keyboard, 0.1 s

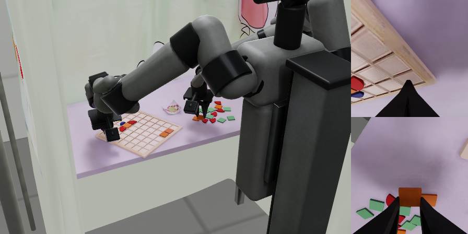R 93 823 1364, 10 99 7, -93 7 37, 24. L -249 849 1296, -14 93 33, -92 0 -39, 0. Camera 867, 0 52 85, 100 0 0

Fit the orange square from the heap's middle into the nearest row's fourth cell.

R> a13 r1 s9 i1 e1 x5 L> w1
